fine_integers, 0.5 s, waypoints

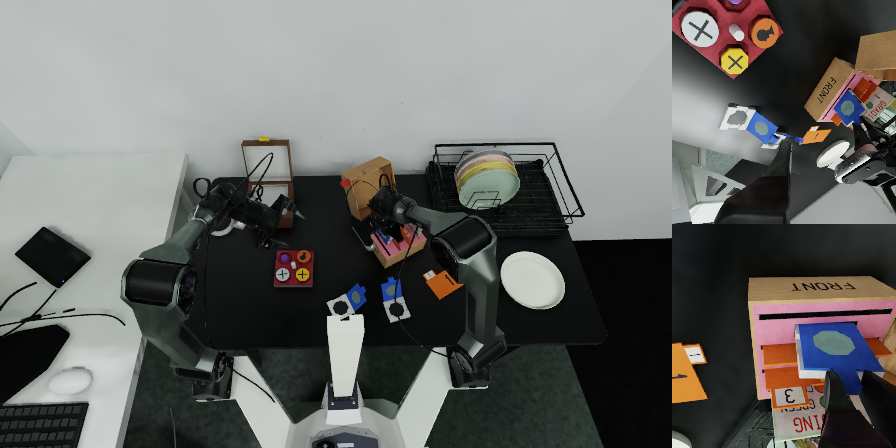R 376 -152 136, 25 -17 -95, 88 46 15, 16. L 318 110 241, 9 -60 -80, 72 -52 47, 77. Camera -167 10 1078, 51 -2 -86, -5 -100 -1
37645,-15197,13564,14913,24160,-161,1551,31831,10979,24110,22923,10125,-2275,7688

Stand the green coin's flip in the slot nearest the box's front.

37308,-15363,13578,15028,24151,-86,0,31822,10952,24106,22922,10125,-2275,7776
